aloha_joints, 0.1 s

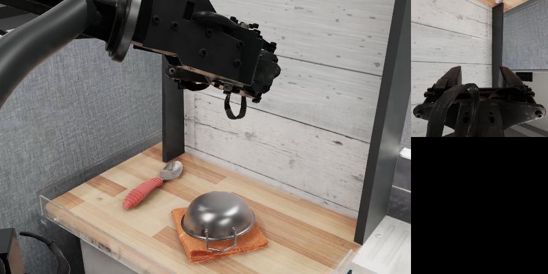R joints -39 -21 42 72 76 -106, 258 -23 236, 69 57 -44, -63 77 0, 49. Camera -112 -297 403, 70 55 -45, 62 -78 0
[-0.686, -0.372, 0.731, 1.258, 1.318, -1.854, 0.88]

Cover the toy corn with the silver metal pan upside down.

done
